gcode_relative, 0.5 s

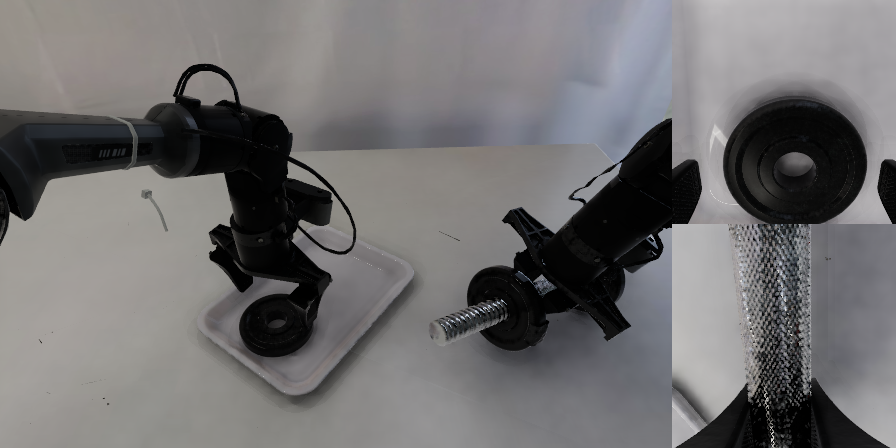R 358 -254 56, 18 29 -94, -85 -44 -30, 25. L 381 47 52, 5 -3 -100, -57 -82 0, 99. Camera -10 -43 462, 79 2 -61, 0 -100 -4

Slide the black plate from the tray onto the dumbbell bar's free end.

T1 G91 G1 X0.0 Y0.0 Z0.0 A0.0 B0.0 C0.0 S0.0
T2 G91 G1 X-1.6 Y0.8 Z-14.4 A0.1 B0.2 C-0.1 S99.8
